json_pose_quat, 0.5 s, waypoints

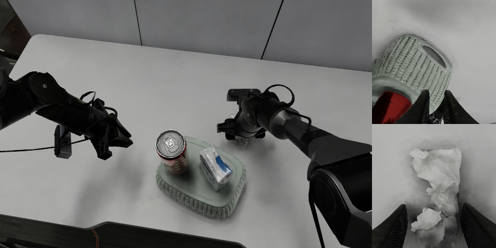R 410 -124 19, 24 5 -97, 23 -97 1, 50. L 278 144 146, 12 -52 -84, 88 44 -15, 13. Camera 34 -39 710, 48 9 -87, 18 -98 0
{"right": {"position": [0.410, -0.124, 0.019], "rotation": [0.009, -0.986, -0.113, -0.125], "gripper": 0.050}, "left": {"position": [0.278, 0.144, 0.146], "rotation": [0.193, 0.487, 0.827, -0.203], "gripper": 0.013}}

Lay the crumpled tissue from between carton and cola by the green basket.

{"right": {"position": [0.413, -0.125, 0.019], "rotation": [0.012, -0.986, -0.109, -0.128], "gripper": 0.030}, "left": {"position": [0.279, 0.145, 0.146], "rotation": [0.195, 0.482, 0.830, -0.204], "gripper": 0.012}}
